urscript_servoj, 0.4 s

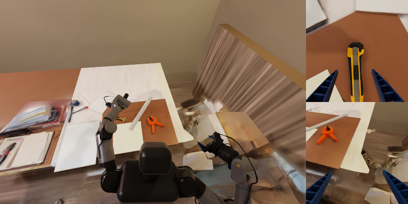R joints 50 -59 -94 -124 53 -78 66, 242 -401 232, 73 33 -59, 42 -91 1, 101. L joints 69 175 70 -44 102 83 -3, 553 329 78, 14 44 -89, 96 -29 0, 66. Camera -93 -4 1071, 63 -2 -78, 0 -100 3
servoj([0.8650, -1.0255, -1.6414, -2.1663, 0.9245, -1.3548, 1.1451]) # right
rq_move(0) # right
servoj([1.2002, 3.0618, 1.2181, -0.7634, 1.7780, 1.4442, -0.0574]) # left
rq_move(89) # left

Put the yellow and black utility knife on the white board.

servoj([1.2118, 3.0640, 1.2170, -0.7760, 1.7742, 1.4298, -0.0747]) # left
rq_move(100) # left
